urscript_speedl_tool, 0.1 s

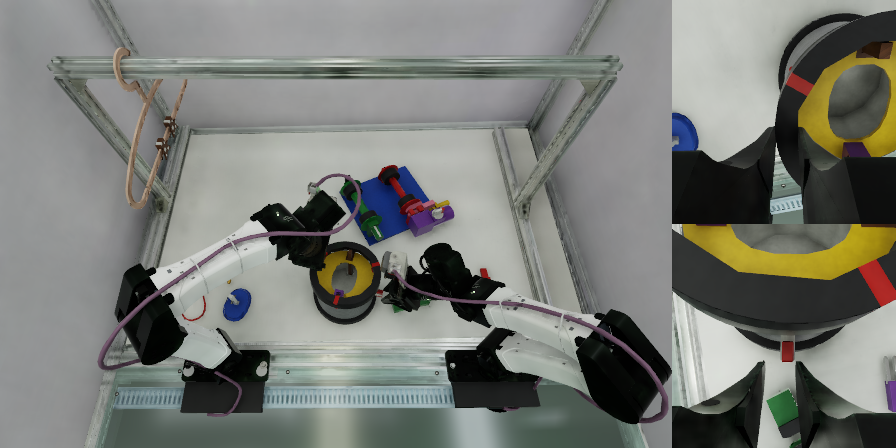R 85 889 324, -84 51 19, 23 2 97, 26. L -79 808 376, 11 92 38, 96 0 -27, 17. Camera 969, -3 86 51, 100 4 0

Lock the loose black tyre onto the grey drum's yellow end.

speedl(in_tool([-0.012, 0.001, 0.030, 0.00, 0.00, 0.00]), a=5) # right
rq_move(180) # right
speedl(in_tool([-0.006, 0.005, -0.001, 0.08, 0.14, 0.01]), a=5) # left
rq_move(246) # left
